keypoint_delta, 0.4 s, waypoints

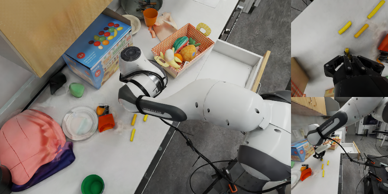R -49 892 433, 0 100 0, -89 0 -46, 12. Camera 906, 0 89 45, 100 0 0

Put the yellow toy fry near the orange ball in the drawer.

R605388522488500496512500501
